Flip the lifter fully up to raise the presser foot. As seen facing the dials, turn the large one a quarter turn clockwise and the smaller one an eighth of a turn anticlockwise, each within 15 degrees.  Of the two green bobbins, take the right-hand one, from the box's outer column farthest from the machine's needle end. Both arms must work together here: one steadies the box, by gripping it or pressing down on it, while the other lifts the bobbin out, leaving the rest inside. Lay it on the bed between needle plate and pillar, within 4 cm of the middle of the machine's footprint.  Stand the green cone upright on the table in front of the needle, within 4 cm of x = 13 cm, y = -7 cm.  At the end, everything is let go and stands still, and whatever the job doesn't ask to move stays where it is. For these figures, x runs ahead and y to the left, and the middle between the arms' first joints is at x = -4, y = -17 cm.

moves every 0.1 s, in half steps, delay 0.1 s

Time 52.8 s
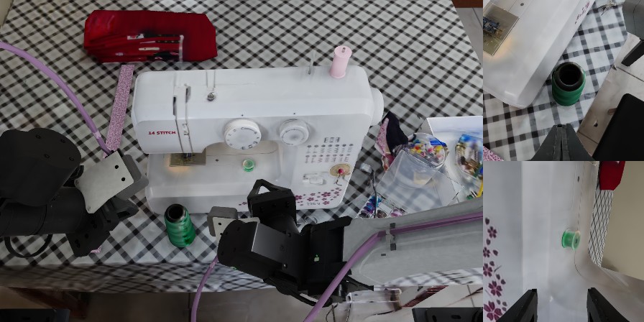C559 R510650325482547586489412546030 L462635309553577534553500415000

R518486484
R515490489
R515490491
R513488490
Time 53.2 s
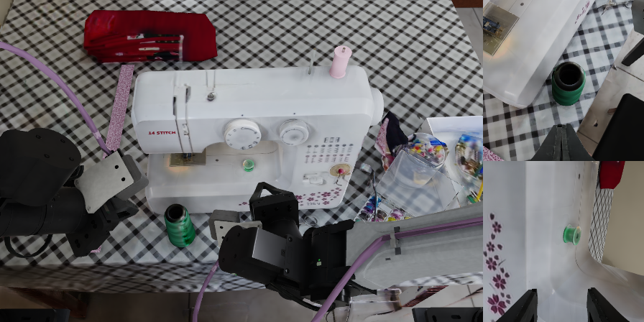C559 R511650324482547586489412546030 L462635309553577534553500415000

R512488492
R509490493
R504492495
hold
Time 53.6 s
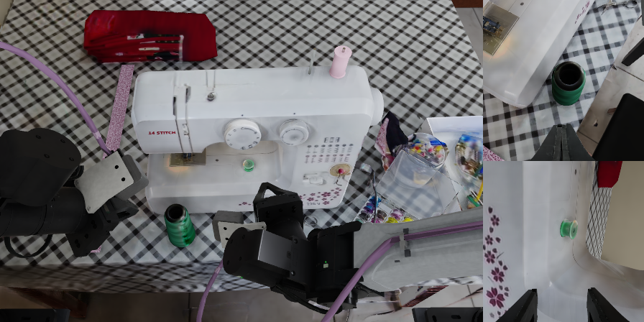C559 R512648323482547587490412545030 L462635309553578534553500415000

hold
hold
hold
hold
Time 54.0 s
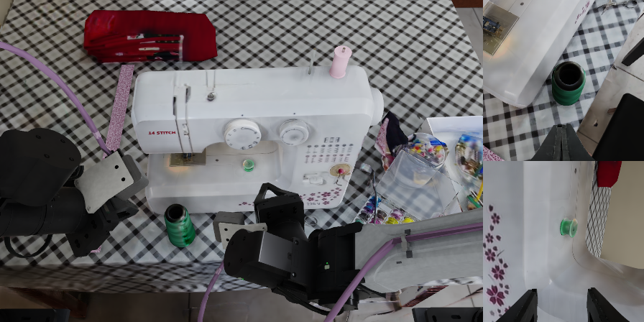C559 R512648323482547587489412545030 L462635309553578534553500415000

hold
hold
hold
hold
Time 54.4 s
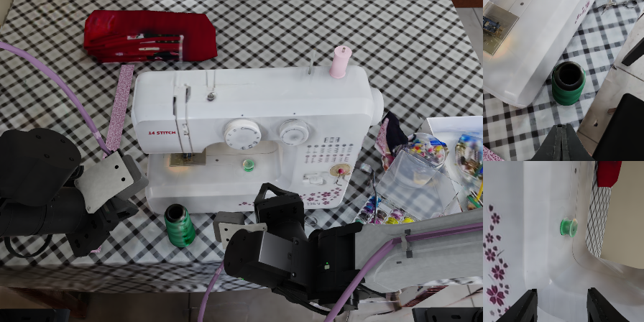C559 R512648323482547587489412545030 L462635309553578534553500415000

hold
hold
hold
hold
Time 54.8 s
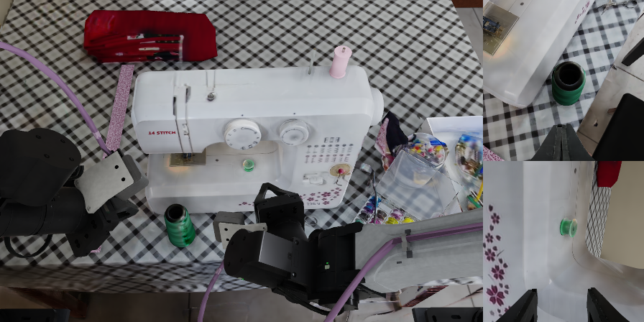C559 R512648323482547587489412545030 L462635309553578534553500415000

hold
hold
hold
hold
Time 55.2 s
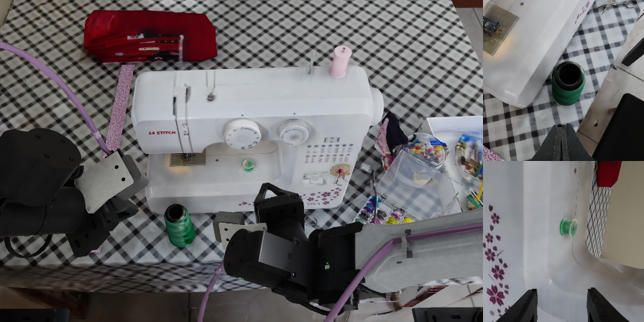C559 R512648323482547587489412545030 L462635309553578534553500415000

done
